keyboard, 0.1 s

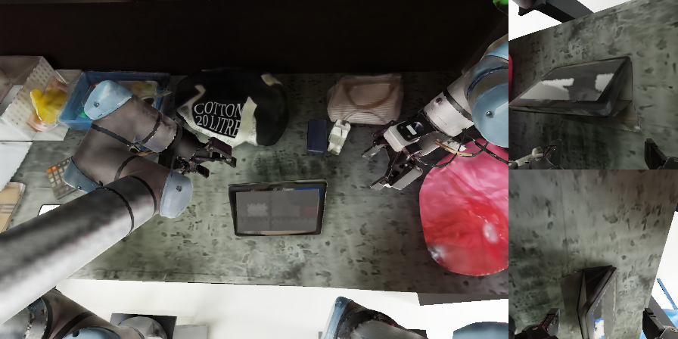R 254 560 296, -48 86 -15, -4 -19 -98, 87. L -93 611 334, 58 81 -1, -81 58 1, 87. Camera 774, -1 88 48, 100 2 0

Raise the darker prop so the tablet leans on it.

L> a2 r1
